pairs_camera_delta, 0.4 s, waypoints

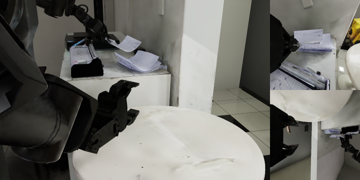R -2 20 666, 51 -30 80, 0 -94 -35, 70. L -130 -240 1266, 59 50 63, -64 76 0, 3. Camera 462, 0 -94 -35

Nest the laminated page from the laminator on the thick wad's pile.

R: grip=+1 | L: position x=+58 y=+23 z=-2 rotation rx=+0.2 ry=-0.4 rz=-0.5 grip=-3
